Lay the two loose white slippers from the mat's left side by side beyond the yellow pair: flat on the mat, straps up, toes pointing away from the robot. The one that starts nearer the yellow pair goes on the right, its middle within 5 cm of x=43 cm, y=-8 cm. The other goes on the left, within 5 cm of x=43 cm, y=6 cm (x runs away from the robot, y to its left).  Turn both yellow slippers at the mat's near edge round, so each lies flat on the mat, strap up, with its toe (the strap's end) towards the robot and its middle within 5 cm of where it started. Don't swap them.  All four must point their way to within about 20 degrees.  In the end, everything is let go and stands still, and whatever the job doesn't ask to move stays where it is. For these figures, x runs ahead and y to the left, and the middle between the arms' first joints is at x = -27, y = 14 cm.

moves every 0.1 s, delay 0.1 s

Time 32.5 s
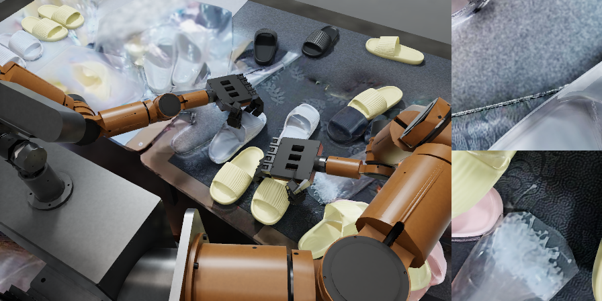C554 R546743386521597490545481413080e595624349 L516747461502599483542515590057e392703417

R499522499 L498503498500500500530
R499513499 L496500495500500500530
R501506499500500500519 L495499493500500500535
R503501498500500500519 L495499493500500500527
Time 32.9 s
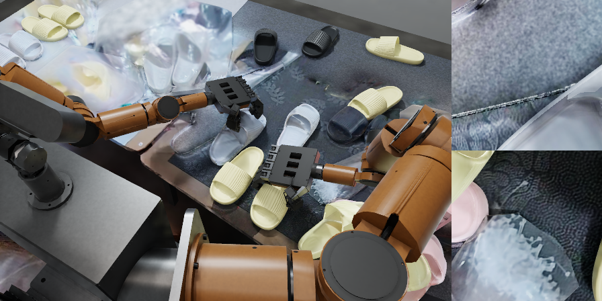C554 R546750386521597490545481413091e594631351 L515747460502599484542514590105e391704416

R503499497500500500526 L498500496500500500508
R503499497500500500520
R502500499500500500506
hold
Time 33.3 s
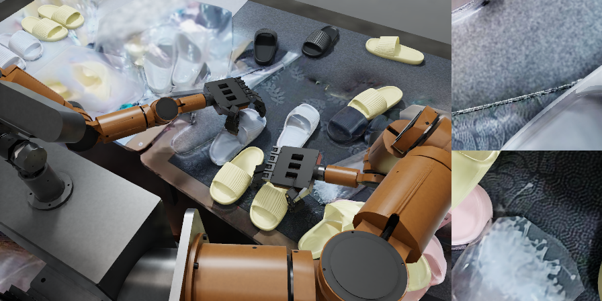C554 R547750385521597490545481413118e595630351 L514747459502599483542514590113e390705412

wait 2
R500491501 L496493502
R500482502500502500500 L493485504499501500500
R498473513500511502500 L477479512498503500500
R496467523499518503500 L461475521498505501500
